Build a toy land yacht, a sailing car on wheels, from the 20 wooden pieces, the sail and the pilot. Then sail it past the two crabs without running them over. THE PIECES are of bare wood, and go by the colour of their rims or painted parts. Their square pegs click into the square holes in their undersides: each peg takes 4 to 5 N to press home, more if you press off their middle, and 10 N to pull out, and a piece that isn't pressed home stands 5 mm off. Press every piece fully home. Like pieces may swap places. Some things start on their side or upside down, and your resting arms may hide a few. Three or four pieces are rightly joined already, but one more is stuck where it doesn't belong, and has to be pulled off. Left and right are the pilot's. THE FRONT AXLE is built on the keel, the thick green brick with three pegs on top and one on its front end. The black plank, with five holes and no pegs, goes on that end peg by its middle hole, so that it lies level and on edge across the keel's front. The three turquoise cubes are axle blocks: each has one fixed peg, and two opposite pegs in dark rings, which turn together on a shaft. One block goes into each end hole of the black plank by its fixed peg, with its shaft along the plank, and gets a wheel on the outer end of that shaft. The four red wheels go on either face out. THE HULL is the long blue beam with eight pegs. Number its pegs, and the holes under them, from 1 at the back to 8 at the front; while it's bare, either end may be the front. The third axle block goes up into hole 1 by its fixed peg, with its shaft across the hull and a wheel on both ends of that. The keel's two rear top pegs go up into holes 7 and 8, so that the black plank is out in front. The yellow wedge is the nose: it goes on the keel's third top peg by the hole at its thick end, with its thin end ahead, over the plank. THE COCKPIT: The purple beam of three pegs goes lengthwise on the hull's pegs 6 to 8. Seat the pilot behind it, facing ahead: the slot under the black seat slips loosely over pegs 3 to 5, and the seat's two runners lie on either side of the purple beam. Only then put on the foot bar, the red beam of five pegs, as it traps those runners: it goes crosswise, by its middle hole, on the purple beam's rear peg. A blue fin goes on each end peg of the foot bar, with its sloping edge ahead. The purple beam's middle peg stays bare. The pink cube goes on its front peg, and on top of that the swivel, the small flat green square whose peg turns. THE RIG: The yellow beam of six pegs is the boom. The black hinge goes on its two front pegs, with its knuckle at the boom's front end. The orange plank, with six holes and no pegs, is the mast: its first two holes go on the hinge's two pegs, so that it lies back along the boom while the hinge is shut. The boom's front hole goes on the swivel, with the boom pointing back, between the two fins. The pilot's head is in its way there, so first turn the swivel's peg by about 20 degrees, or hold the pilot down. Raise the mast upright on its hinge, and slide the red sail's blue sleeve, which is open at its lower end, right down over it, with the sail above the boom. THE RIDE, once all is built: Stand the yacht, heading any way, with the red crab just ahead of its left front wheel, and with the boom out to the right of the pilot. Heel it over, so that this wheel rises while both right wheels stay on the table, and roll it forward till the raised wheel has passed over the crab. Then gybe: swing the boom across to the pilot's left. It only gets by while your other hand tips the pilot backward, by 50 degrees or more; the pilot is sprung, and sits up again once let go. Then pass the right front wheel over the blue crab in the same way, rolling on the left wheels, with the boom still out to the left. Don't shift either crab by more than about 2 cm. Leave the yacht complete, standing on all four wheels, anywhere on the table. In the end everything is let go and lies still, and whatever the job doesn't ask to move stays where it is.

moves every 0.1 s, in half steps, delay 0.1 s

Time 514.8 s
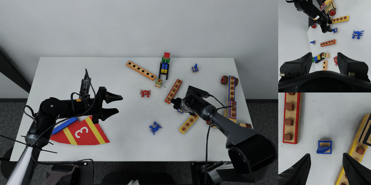C565 R555702326510596526591502458053 L479650306580552531474576441052

R494520496
R496514495
R498510495
R498510495
R498508495
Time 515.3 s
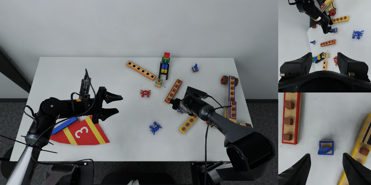C565 R554703326510596526591502458053 L479650306580552531474576441052

R500506496
R500506496
R501506497
R499504498
R499504498
R499504498
R499504498
R499504498
R499504498
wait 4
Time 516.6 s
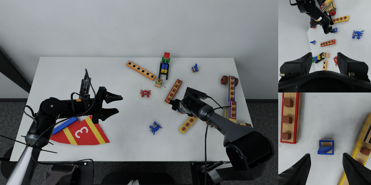C565 R554704325510596526591502458053 L479650306580552531474576441052

hold
R500514504500504500500
R500526509500506500500
R500526509
R501524506
R503522507
R505520506
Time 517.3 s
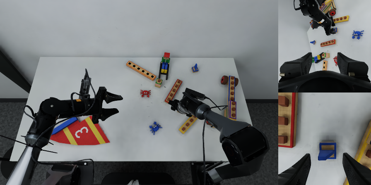C565 R554709326511596526590501457053 L479650306580552531474576441052

R502518505
R504516505
R507516506
R507514506
R507514506
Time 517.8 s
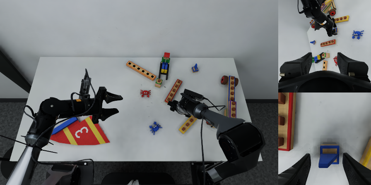C565 R553713327511596526590501457053 L479650306580552531474576441052

R506508504
R505504502
R505500502
R505500502
R505500502
R505500502
R505500502500502500464
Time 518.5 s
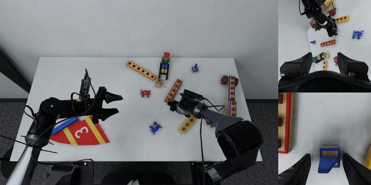C565 R554714327511596526590501457053 L479650306580552531474576441052

R505500502500502500464
R504500500501502502479
R503500501501502502487
R502500499500500500487
R502500499500500500487
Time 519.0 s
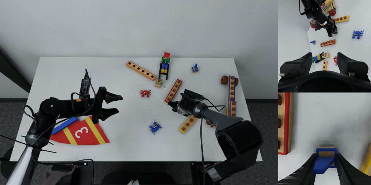C565 R554714328511596526590502457030 L479650306580552531474576441052

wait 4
R494468507500502500490
R490436516
R471426533503508501490
R455430545503510501490
R449448543500510500490
R448464535498510501490
R453476526496510500490
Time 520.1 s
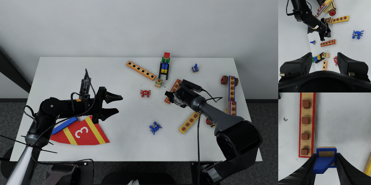C565 R548703336512595528588503452030 L479650306580552531474576441052

R456480520496510502490
R463482515496508502490
R471494509498506501490
R477504504
R481510502498504501490
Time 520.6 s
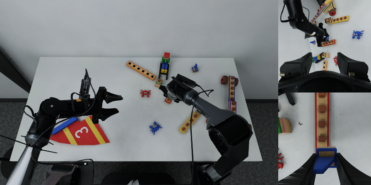C565 R542701341513596526585503448030 L479650306580552531474576441052

R484510503
R483508506
R481508506
R481506506501502502490
R484502507
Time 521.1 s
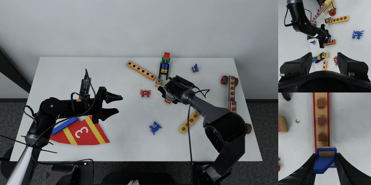C565 R541705341514596524584501446030 L479650306580552531474576441052

R484496507
R485492507
R487492506
R487492506
R487492506
R487492506
R487492506
R487492506
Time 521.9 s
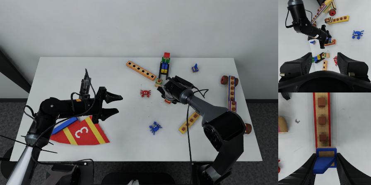C565 R541706341514596523584501445030 L479650306580552531474576441052

R490494502
R494496501
hold
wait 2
R498504496498498496490
R499508494498498495490
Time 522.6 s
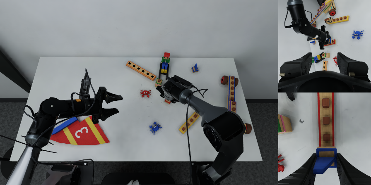C565 R539705342513596525584502446030 L479650306580552531474576441052

R500510496
R502512499
R504508498
R504504498
R504502498
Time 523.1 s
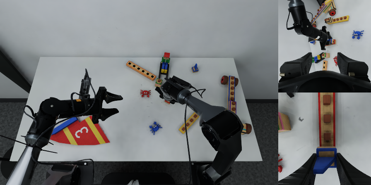C565 R539706341515596524584501446030 L479650306580552531474576441052

R504502498
R504502498
R504502498
R504502498
R504502498
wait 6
R503502497
R503504497
R503504497
hold
hold
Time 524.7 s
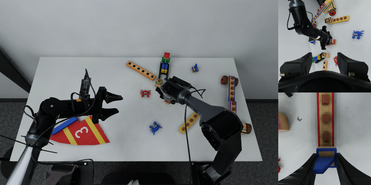C565 R539707341515596524585500447030 L479650306580552531474576441052

hold
hold
hold
hold
hold
R501498502
hold
hold
hold
hold
hold
hold
hold
hold
hold
R499498503
R500498504
R500498504
R499498503
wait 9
R501502502
R501502502502500499490
R501504502
R502506499
R502508499
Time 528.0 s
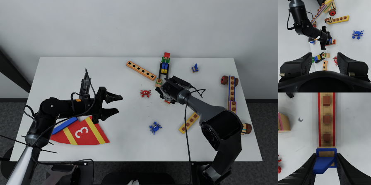C565 R539707342515596525585500447030 L479650306580552531474576441052

R502508499
R501510497
R502510495
R502510495
R504512494
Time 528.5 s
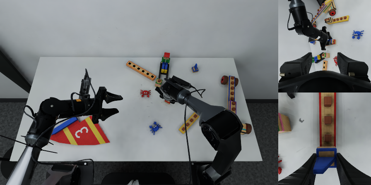C565 R539707342515596525585500447030 L479650306580552531474576441052

R504510494
R504510494
R504508494
R504508494
R502508495
R502508495
R502508495
R502508495
R502506495
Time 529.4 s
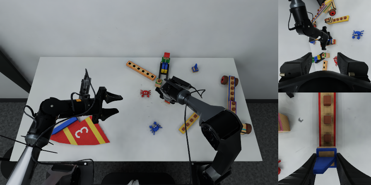C565 R539708342515596525585500447030 L479650306580552531474576441052

R502506495
R502506495
R503506497
R503506497
R502504495
R500502496496502500490
R499502494
R501502493
R499502494
R499502494
R499502494
R501502493
R501502493
R501502493
R499506494
R499508494
R499506494
R499506494
R499506494
R499506494
R499508494
R499506494
R502506495
R502506495
R500506496
R502506495
R502504495
R500502496
R503502497
R503500497500500500490
hold
R503500497
R503498497
R503498497
R504496498
R504496498502500499490
R504496498
R503496501
R501492506
